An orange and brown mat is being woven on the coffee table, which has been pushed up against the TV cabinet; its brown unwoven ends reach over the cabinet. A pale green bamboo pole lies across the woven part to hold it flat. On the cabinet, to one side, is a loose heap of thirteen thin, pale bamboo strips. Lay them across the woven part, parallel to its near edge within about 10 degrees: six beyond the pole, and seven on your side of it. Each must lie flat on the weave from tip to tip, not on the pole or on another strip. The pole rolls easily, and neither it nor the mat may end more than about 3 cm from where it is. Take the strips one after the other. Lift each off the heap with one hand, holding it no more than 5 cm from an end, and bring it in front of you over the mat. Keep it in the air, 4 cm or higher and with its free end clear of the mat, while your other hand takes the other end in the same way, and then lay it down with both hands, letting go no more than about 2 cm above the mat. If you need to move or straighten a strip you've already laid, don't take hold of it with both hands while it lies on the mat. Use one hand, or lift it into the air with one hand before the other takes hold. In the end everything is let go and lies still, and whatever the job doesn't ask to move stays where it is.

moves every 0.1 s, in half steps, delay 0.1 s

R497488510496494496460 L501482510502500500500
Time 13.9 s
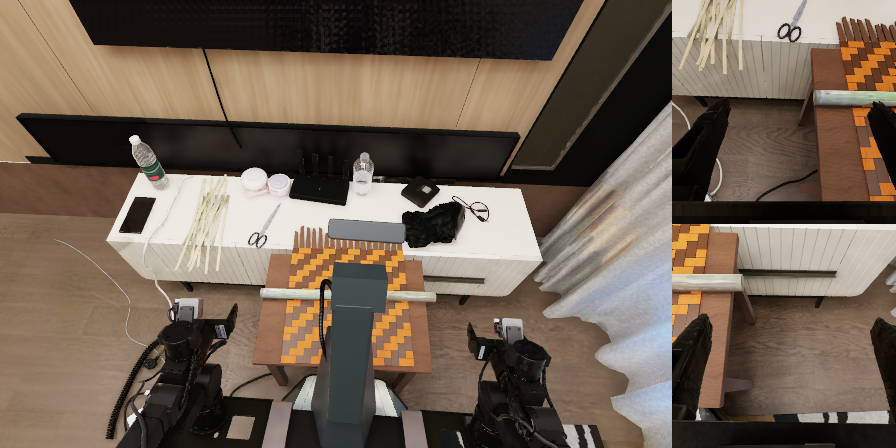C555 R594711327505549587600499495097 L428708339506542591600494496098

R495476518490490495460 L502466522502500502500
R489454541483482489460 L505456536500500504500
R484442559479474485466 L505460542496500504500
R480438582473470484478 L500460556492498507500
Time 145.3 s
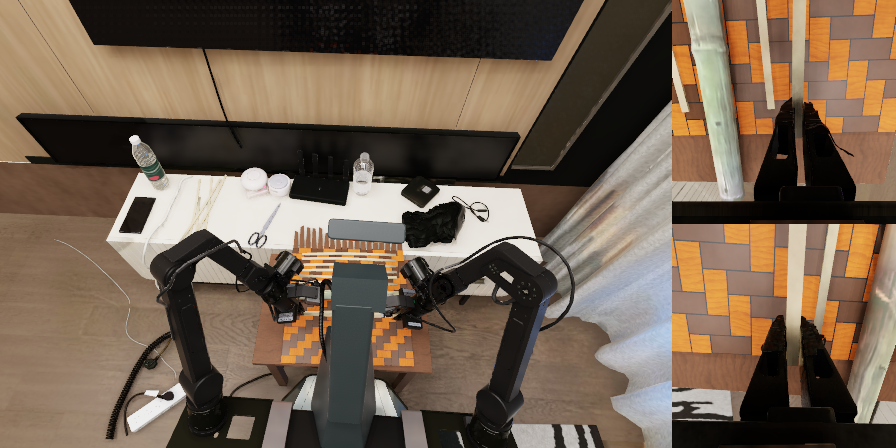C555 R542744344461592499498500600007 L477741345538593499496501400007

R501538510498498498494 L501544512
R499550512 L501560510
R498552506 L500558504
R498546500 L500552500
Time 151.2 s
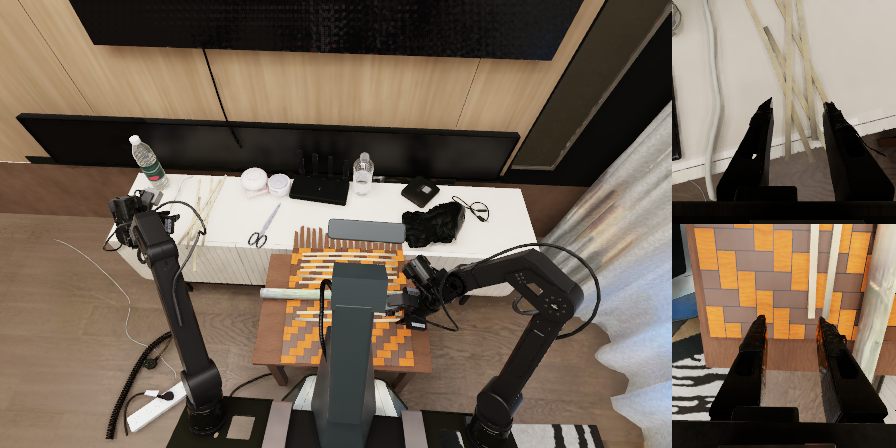C555 R542732339461592500501500600029 L373730422522560577596501471035

L489560481447502514495
L495568482449502512500
L497566486453504511500
L499568492468504506500
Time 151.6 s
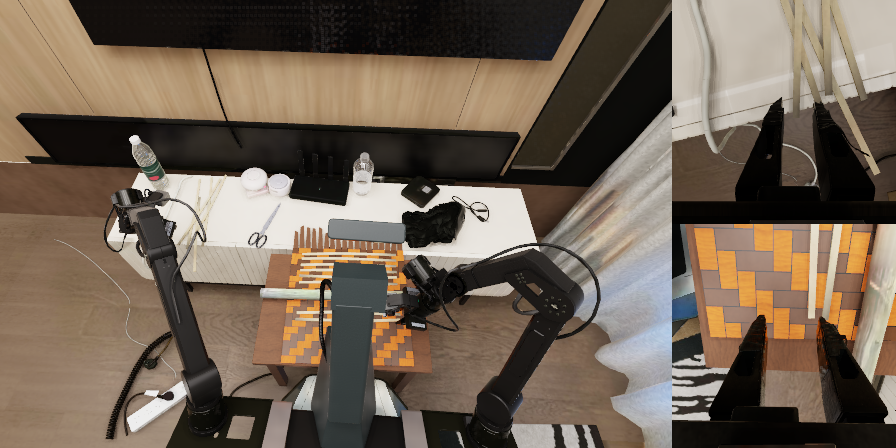C555 R542732339461592500501500600029 L369741417514585551596502471021

L502572498480504503500
L504568500490502503500
L508564499
L508544501
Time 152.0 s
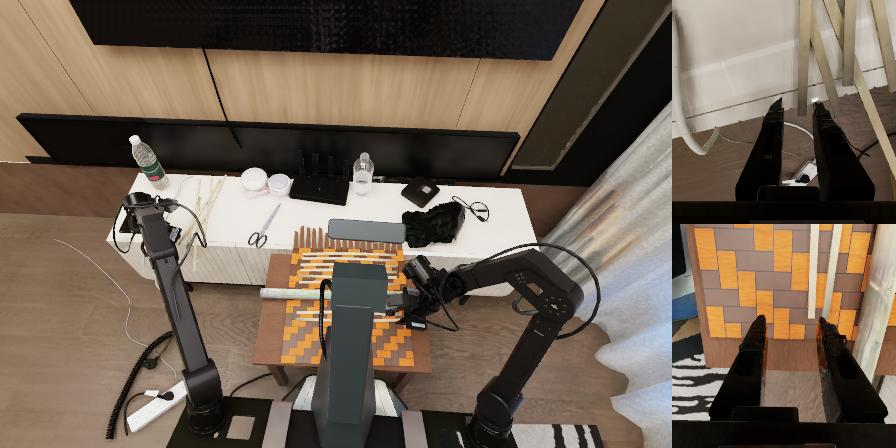C555 R542732339461592500501500600029 L368754415510593536595501470021

L508532499
L506518498
L506510498
L506506500
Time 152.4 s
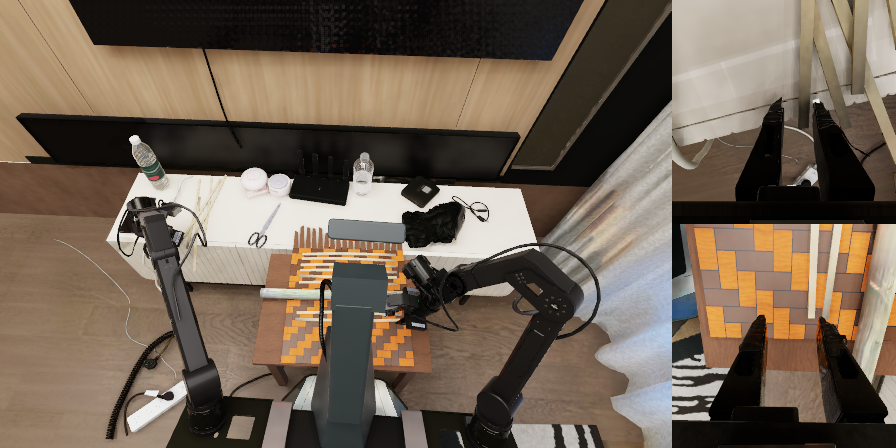C555 R542732339461592500501500600029 L368759416510593536595502470021

L506504500
L506506500
L506504500
L506504500
L504504500
hold
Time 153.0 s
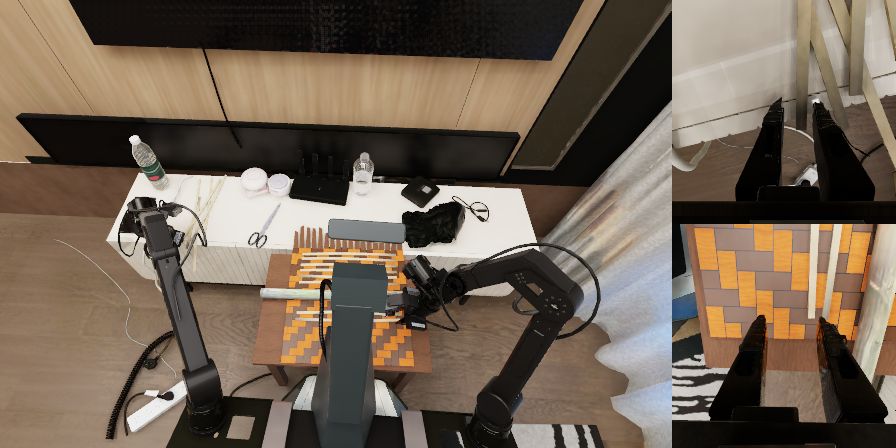C555 R542732339461592500501500600029 L369760415510593536595501470021

hold
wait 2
L500500500500500498480
L500500500500500498480
L498500500500500500492
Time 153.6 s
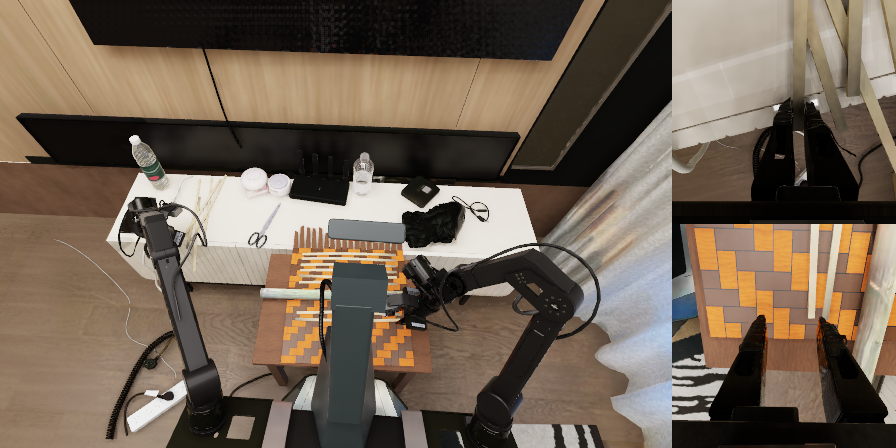C555 R542732339461592500501500600029 L369760416511593536595501469008

L500500500500500500494
L500502498500500500494
L500500500500500500494
L500488498
L500474498
L501448490
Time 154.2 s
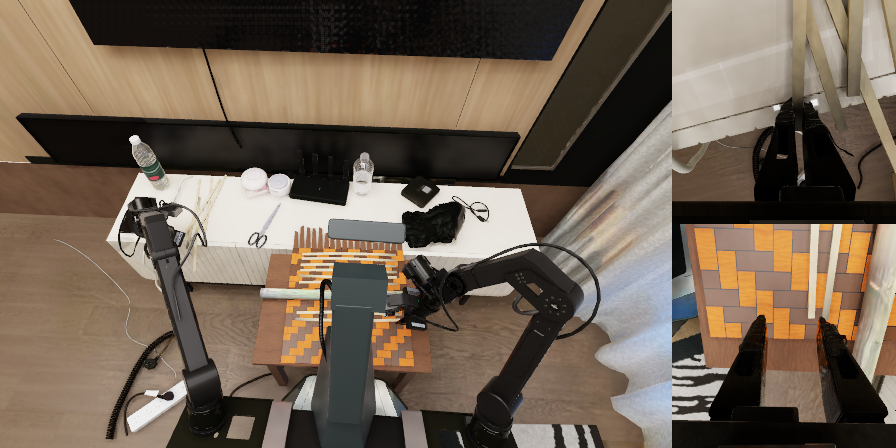C555 R542732339461592500501500600029 L369760415511593535595500470007

L501424488
L501406460504502502494
L503404430504504502494
L518436390502510502494
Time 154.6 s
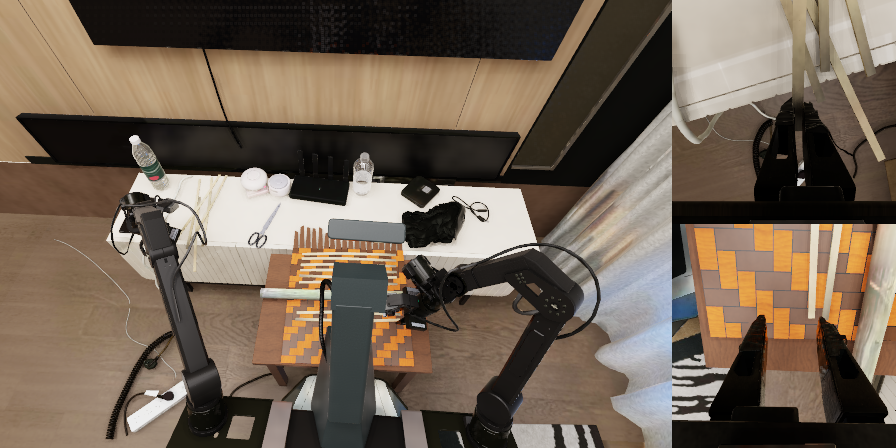C555 R542732339461592500501500600029 L371748410513593535594500467007

L531466373500516502494
L579490396498526498494
L615496432498532498494
L641494478500540498494
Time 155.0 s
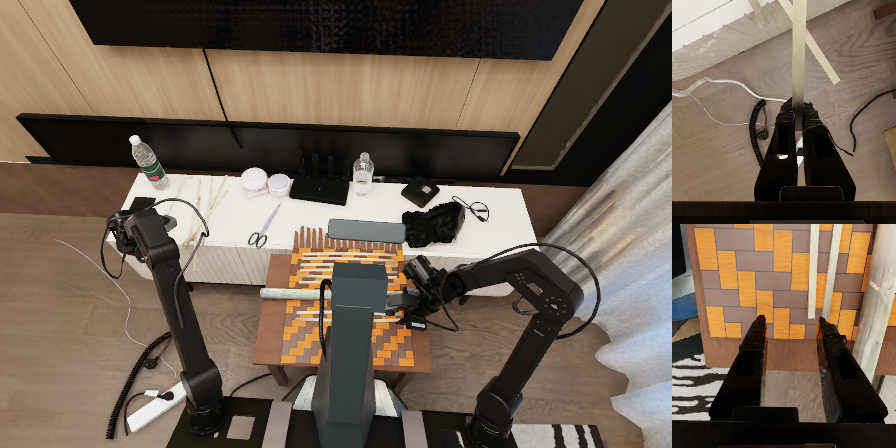C555 R542732339461592500501500600029 L379742390516593533589500455007

L646492502502542500494
L645494504502542500494
L644492496502542500494
L638492472502542498494
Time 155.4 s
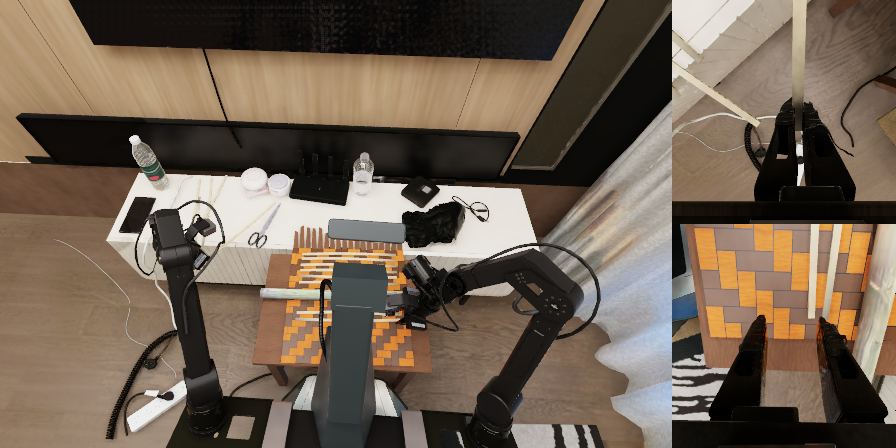C555 R542732339461592500501500600029 L406742388525593527574500432007

L633492455502544498494
L626494435502544498494
L623494427502544498494
L616494416502542498494
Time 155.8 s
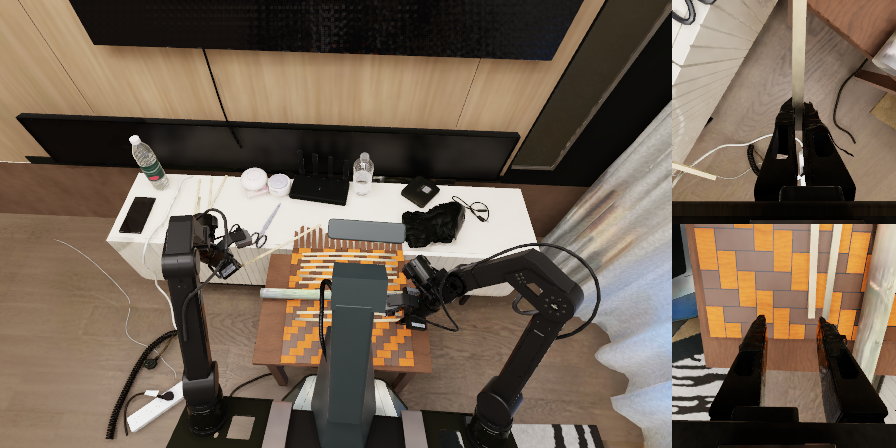C555 R542732339461592500501500600029 L431742379532593519551500414007

L614492412502542498494
L610492406502540498494
L610494404502540498494
L603494402500538498494
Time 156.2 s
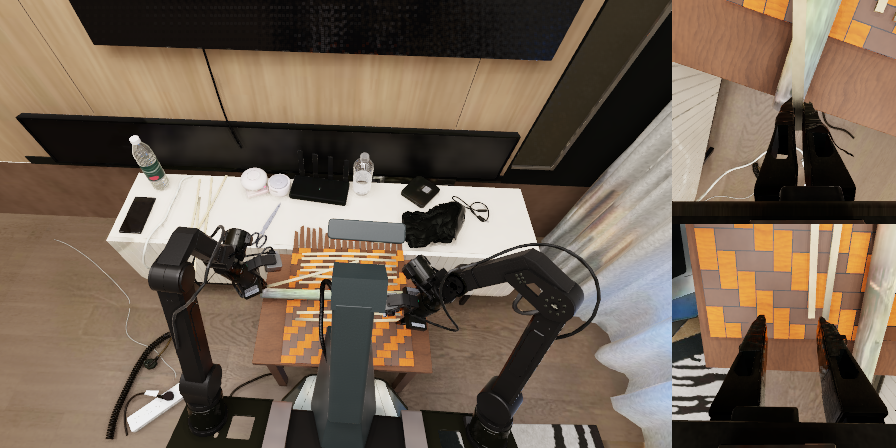C555 R542732339461592500501500600029 L449742365535593511529500404007

L600494405500538496494
L585494420502532496494
L571494431502526496494
L551496450500518498494
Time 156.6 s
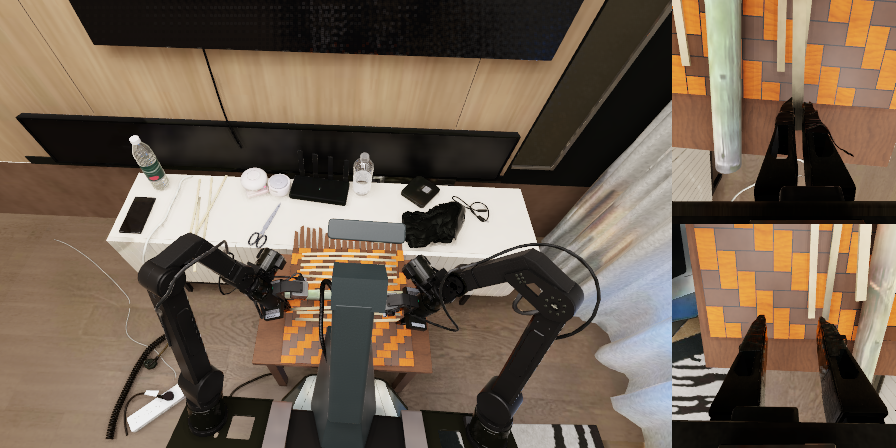C555 R542732339461592500501500600029 L468742348537593503506500400007

L537498461500514498494
L519498481500508498494
L507498491
hold
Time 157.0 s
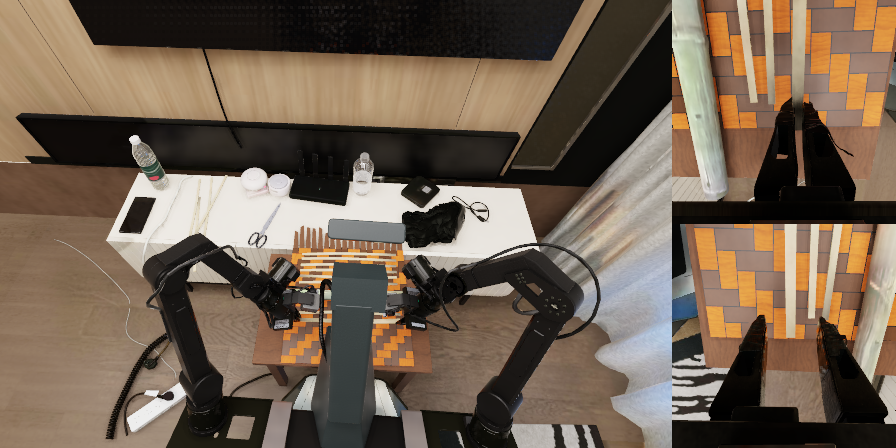C555 R542732339461592500501500600029 L475741340538593499497500400007

hold
R500516500500496500492
R500532500500494500492
R502550500500496500495
R504564498498496498500
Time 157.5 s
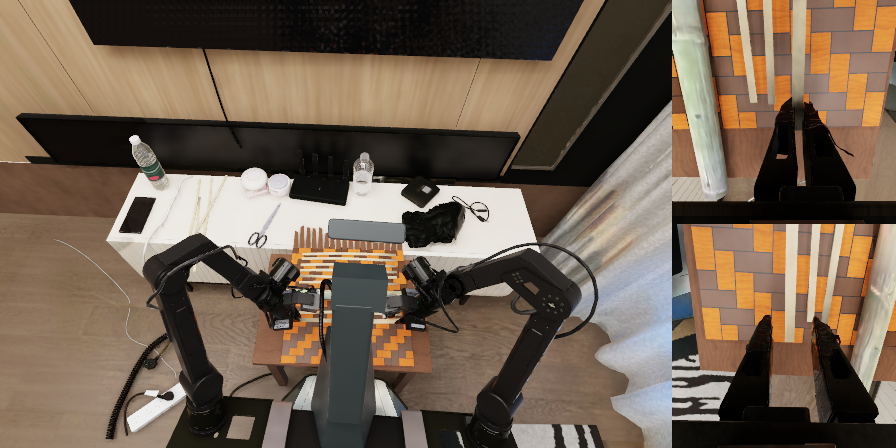C555 R541735339460592500498499600022 L475741340538593499497500400007

R506556496
R506544496
R504524498
R502512498
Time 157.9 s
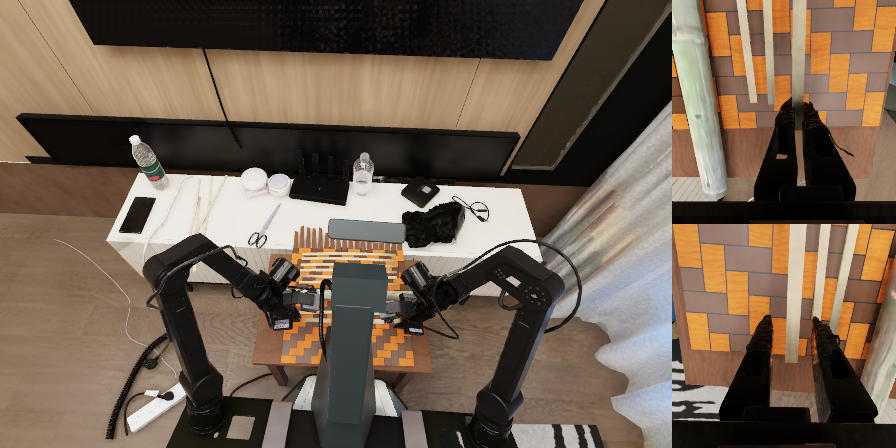C555 R542743339461592499497499600022 L475741340538593499496500400007

R502506500
hold
hold
R500502500498500500478
R500502500500500500478
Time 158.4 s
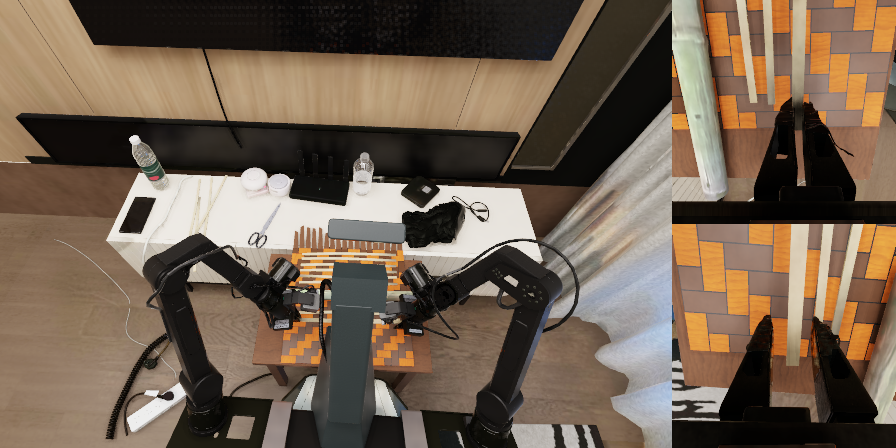C555 R542744339461592499497500600022 L475741340538593499496500400007

R500500502500500500491
R500500500500500500494
R500500500500500500494
R500500500500500500494
R500510504 L500512504
R501522508 L500524506
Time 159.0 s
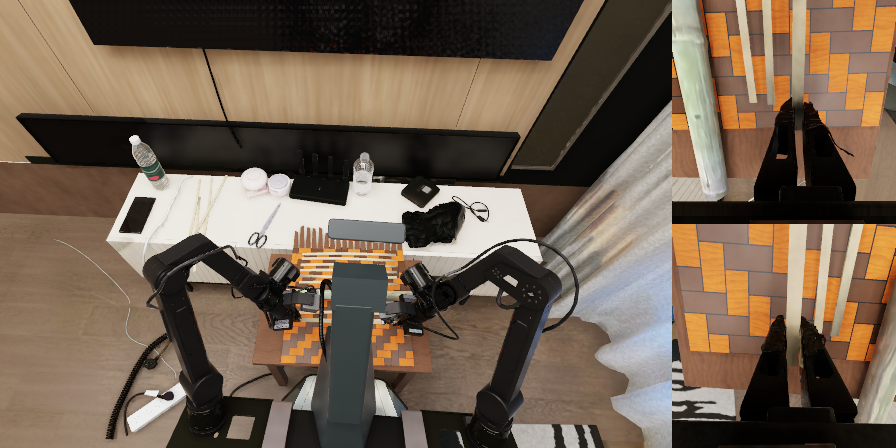C555 R542744339461592499497500600007 L475741340538593499496500400007

R500540506 L501546508
R500552504498500498494 L500560506
R500552502 L500558502498500498494
R498546498 L500550500
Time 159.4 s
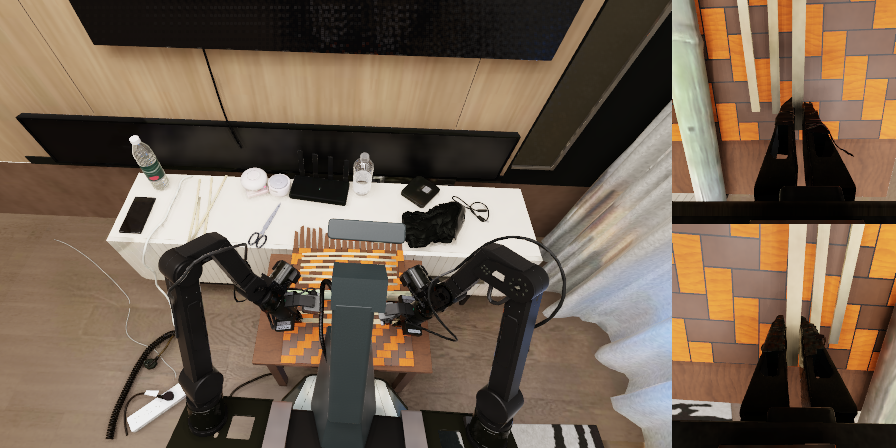C555 R542751341462592499497499600007 L476749342539592500496501400007

R498532498 L500536500
R500524496 L500526498
R500512498 L502512500
R500504496 L500506500
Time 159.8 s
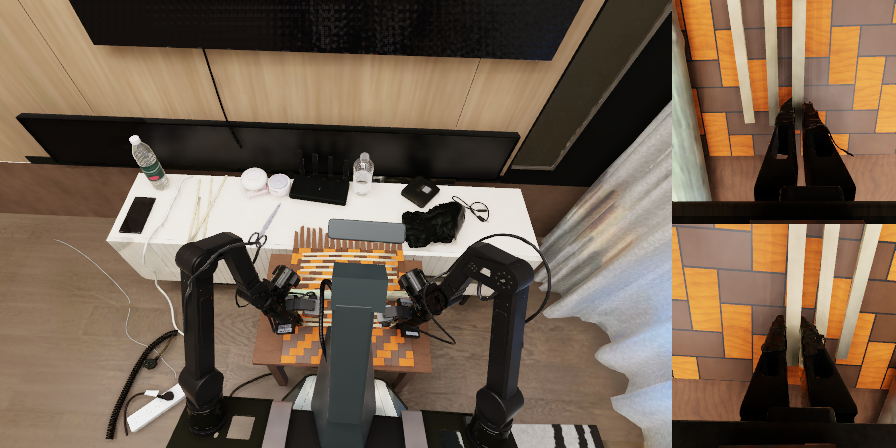C555 R542756341462593499497500600007 L476755342539592499497501400007

R498500498
hold
R498496498500500500514 L500498500500502500540
R498494498500500500508 L500492500500502500540
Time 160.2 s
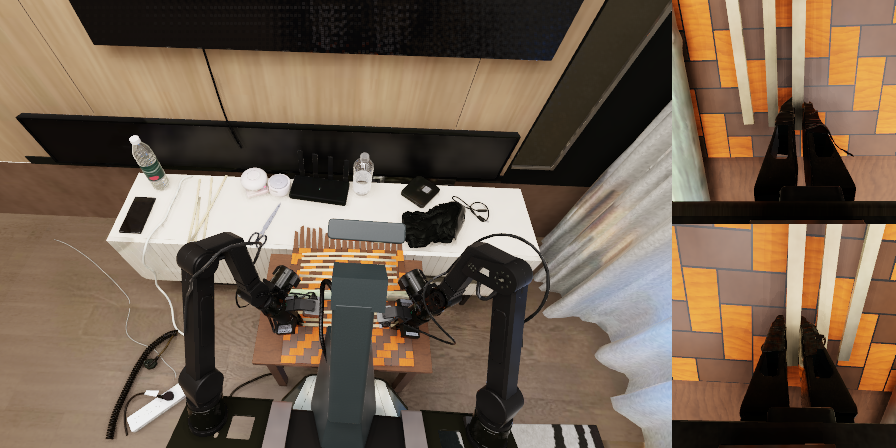C555 R542757341462593499497500600007 L476755342539592499497501400007

R498474500 L500476502500500500540
R498456500 L502460504502500500540
R494414506 L501424512504496498532
R495384508504502504500 L497398514502494496517
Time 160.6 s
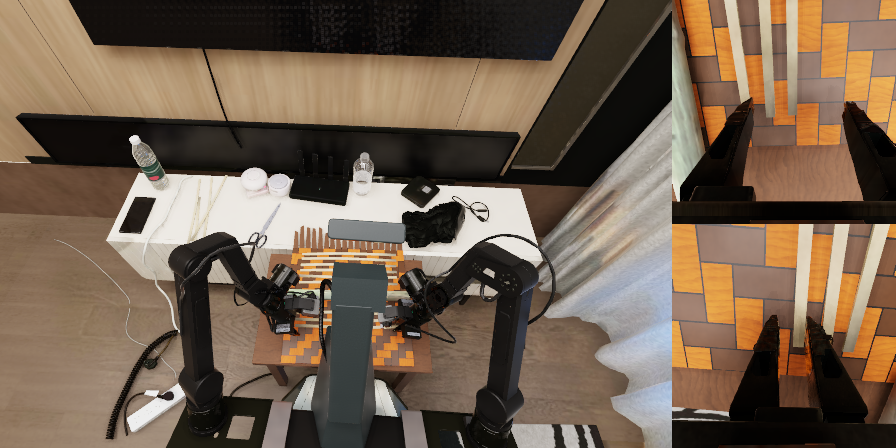C555 R543753339464593496496503600014 L475751341538593498496499400069

R492384495506504506500 L463410551505480488500
R491400481509506507500 L432440581507466481500
R492436469506502506500 L403468597505456486500
R494460468504502506500 L398478595505454488500
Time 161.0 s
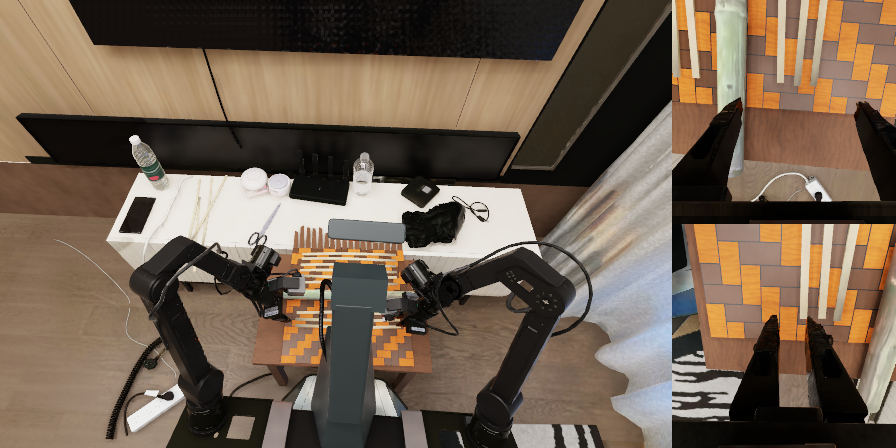C555 R543736337463593498500502600014 L467736350547588504509499400079

R497480480 L397482598505454488500
R499492490 L396484596507454487500
R500496498 L395486598509454487500
L394490594509456487500
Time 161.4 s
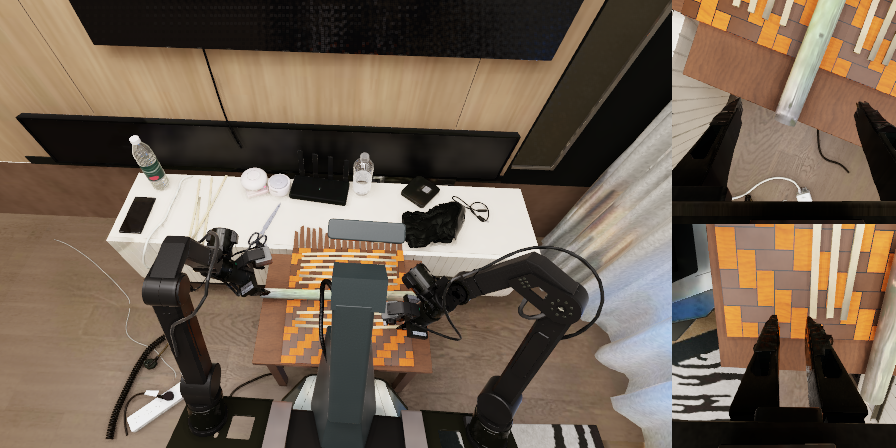C555 R542732334462592499501501600014 L449732368553582522538500407079

L394492594509456487500
L394492596509456489500
L394492594511456489500
L394492594513458489500
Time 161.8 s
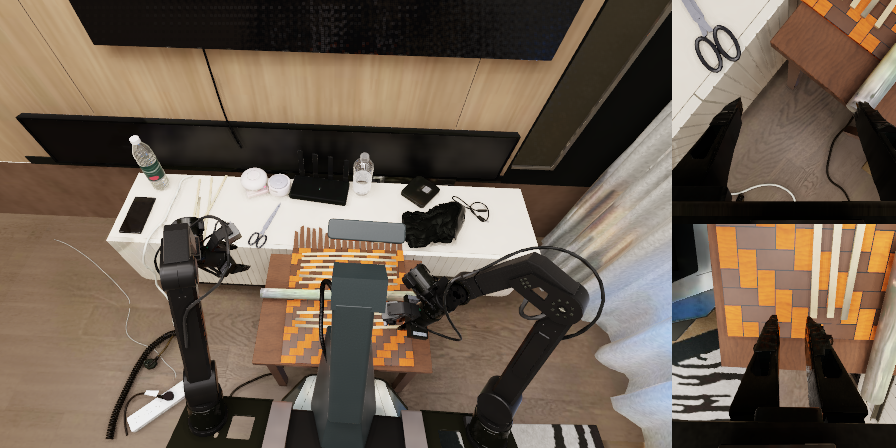C555 R542732334462592499501501600014 L430730385552574542563499422079

L396492592515458491500
L396492592516458493500
L398492589518460493500
L398492591518462493500
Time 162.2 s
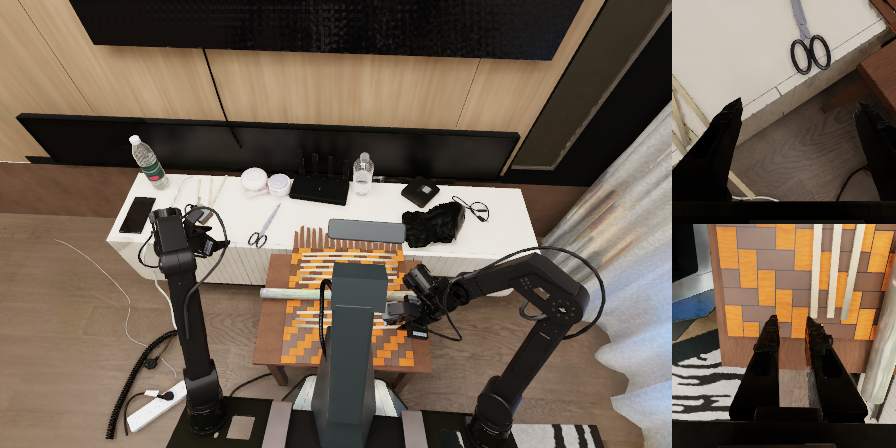C555 R542732334462592499501501600014 L414728401544567560581499442079

L402496585518462495500
L406494583518464497500
L421494568514470499500
L432496559512476499500
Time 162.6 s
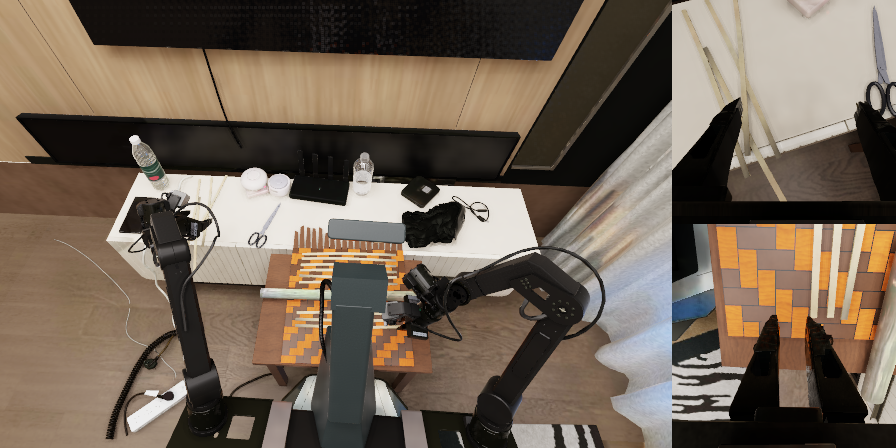C555 R542732334462592499501501600014 L394727419527556578595499468079

L451496544510482499500
L462498533508486501500
L479498516504492500500
L490498507
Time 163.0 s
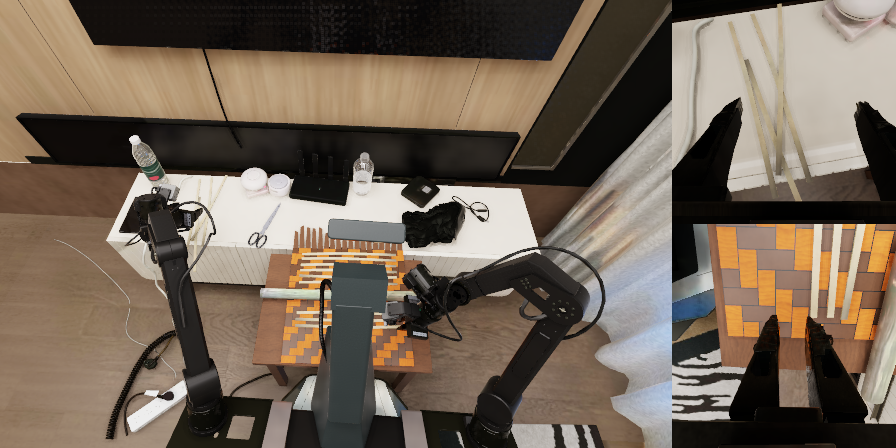C555 R542732334462592499501501600014 L386726427518552584598500479079

L494498502
L494498502
L494500500
L496500500
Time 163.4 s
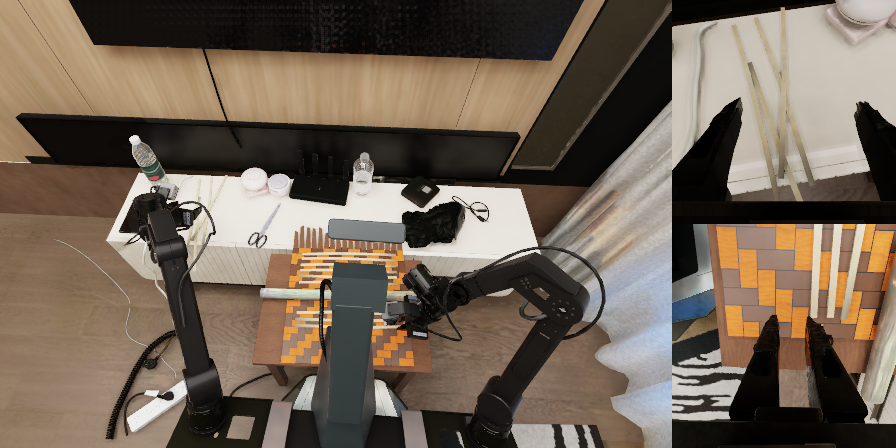C555 R542732334462592499501501600014 L385726428518551584598500479079

hold
hold
hold
R500500500500500500515 L498508496492500503460
R500500500500500500515 L495516492484502503460
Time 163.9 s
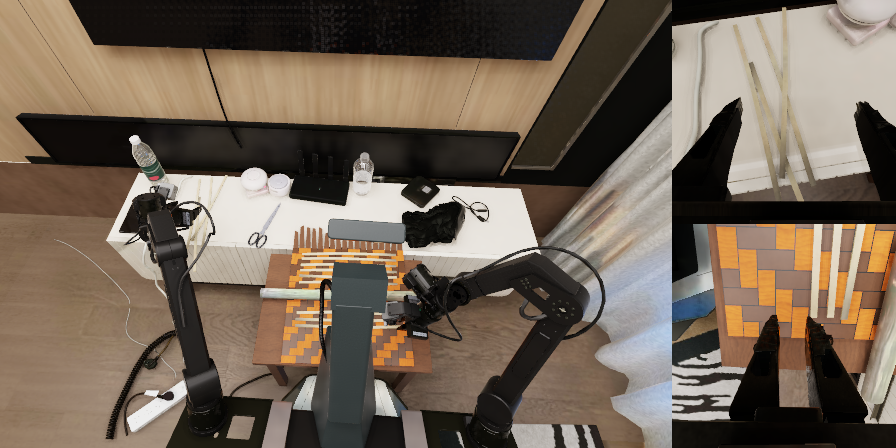C555 R542732334462592499501501600014 L385726428517551584598500480079

R500500500500500500509 L493528488470502506460
L491536485461502509473
L491548481451502510486
L490558479445502510495
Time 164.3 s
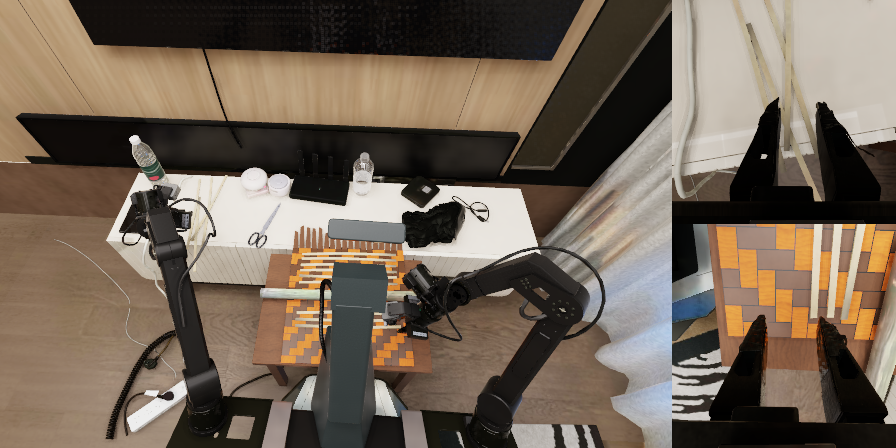C555 R542732334462592499501501600029 L382733424514570570598501479023

L493560482449502510500
L497560486453504509500
L501564492466504506500
L502570498480504503500
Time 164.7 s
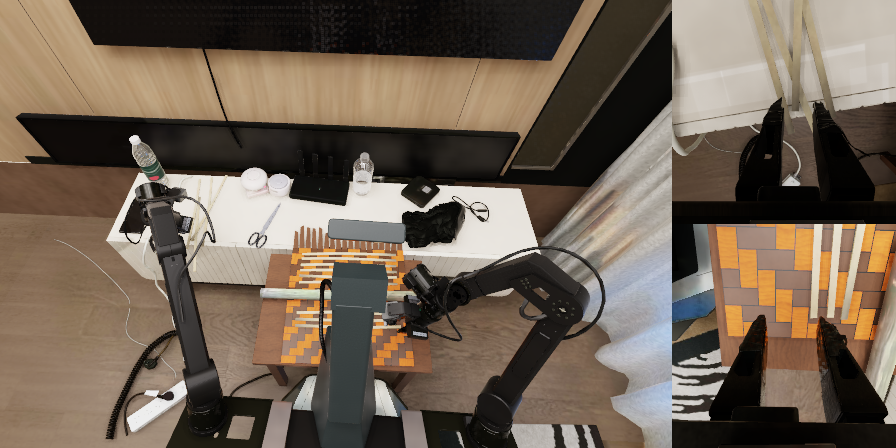C555 R542732334462592499501501600029 L379745420508590542598501479021

L506566498490504501500
L506562498
L506542502
L508530499
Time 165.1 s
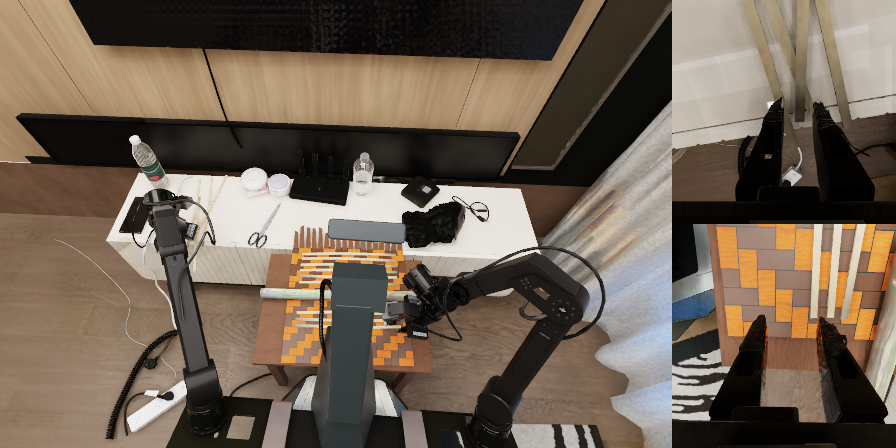C555 R542732334462592499501501600029 L379756419508593536597501477021

L506516500
L506508500
L506504500
L506502500
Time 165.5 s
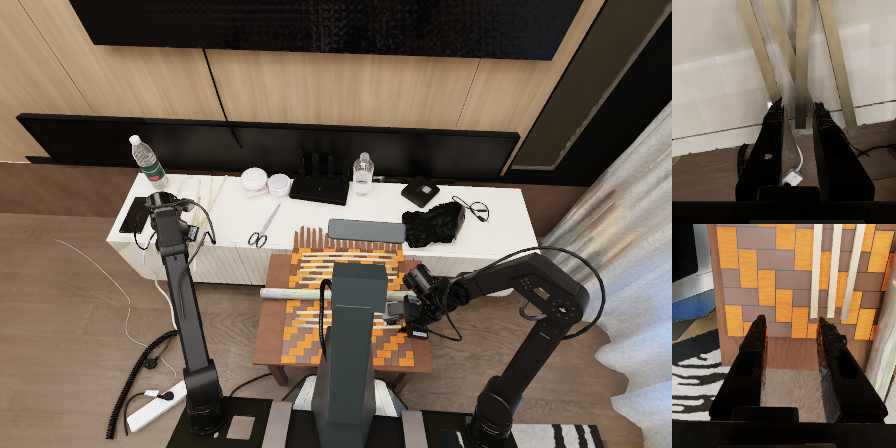C555 R542732334462592499501501600029 L379759419508593536597501477021

L506502502
L506502500
L506502500
hold
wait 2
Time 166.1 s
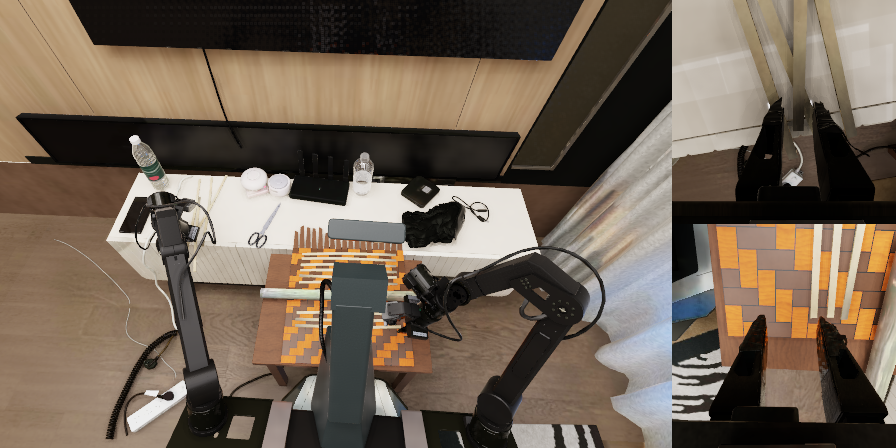C555 R542732334462592499501501600029 L379759419508593536597501477021

L502500500500500500480
L500500500500500500480
L500500500500500500492
L498500500500500500494
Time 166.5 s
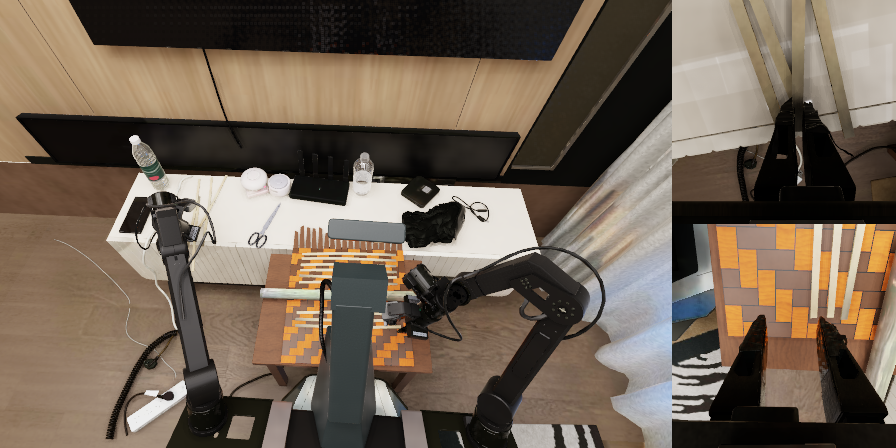C555 R542732334462592499501501600029 L380759419508593536597501476007

L498500500500500500494
L498500500500500500494
L498484500
L498468500
L498454500
L498440506
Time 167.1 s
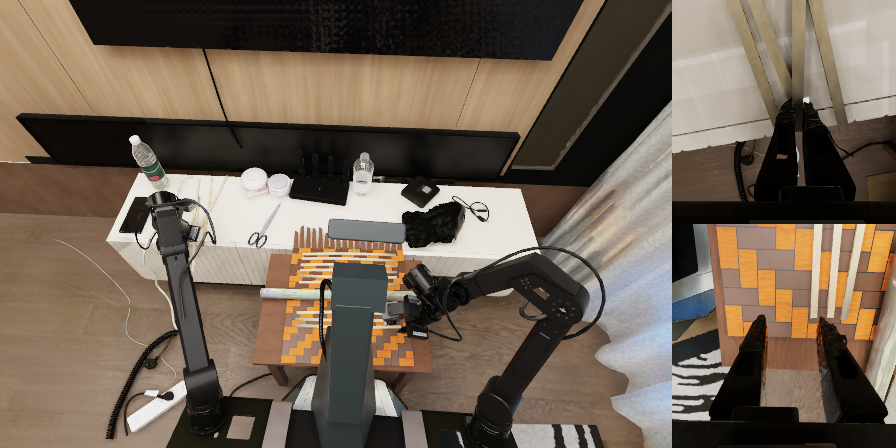C555 R542732334462592499501501600029 L380758418509594534597499477007

L496454506
L496476506
L498492502
L498496500
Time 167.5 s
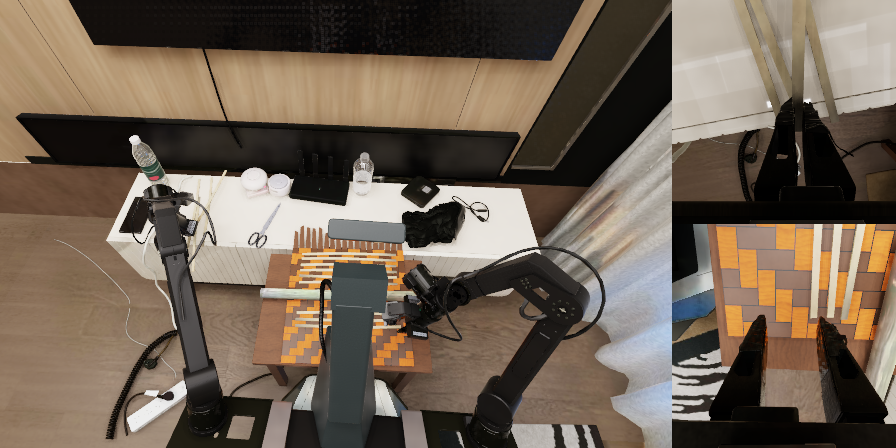C555 R542732334462592499501501600029 L380751419508593535597500476007

L498496502
L498496502
L498496502
hold
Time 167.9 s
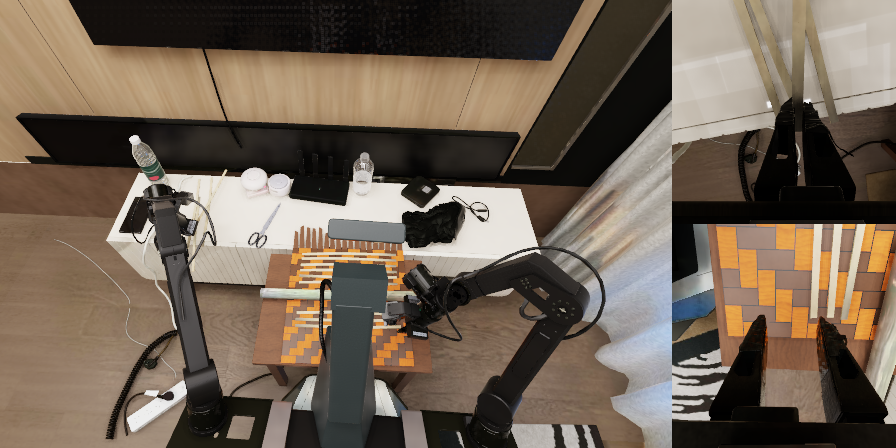C555 R542732334462592499501501600029 L380751420508593535597500476007

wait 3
L499492492
L501484484
L501470462
L504458450504502500494
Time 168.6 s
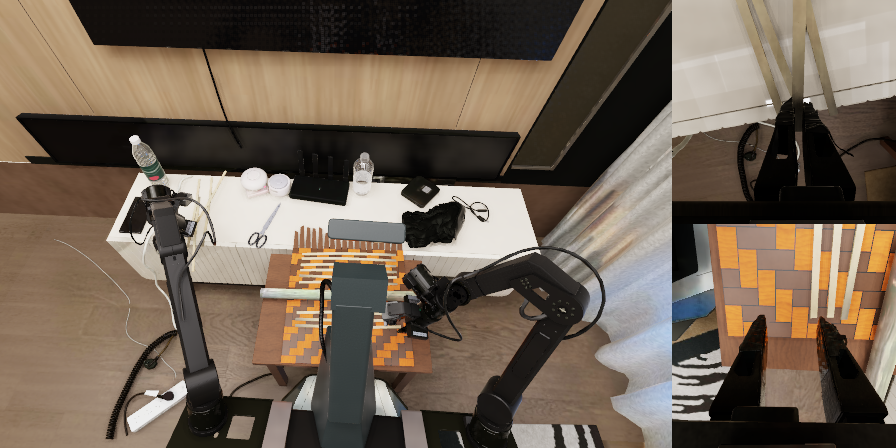C555 R542732334462592499501501600029 L380749417509593535597500476007

L504456419504504500494
L505462397502506500494
L521480378498514500494
L539492375498522500494
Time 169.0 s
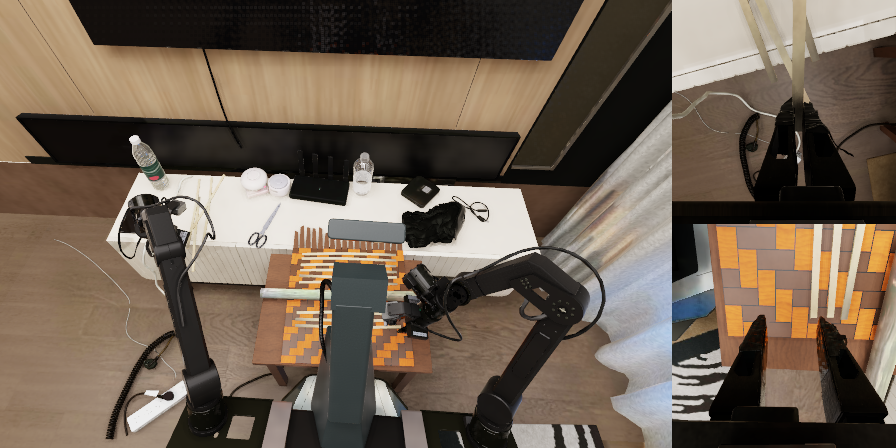C555 R542732334462592499501501600029 L381742402511592537595501470007

L580500410496532498494
L608502446496538498494
L631500487500544498494
L637498504500544498494
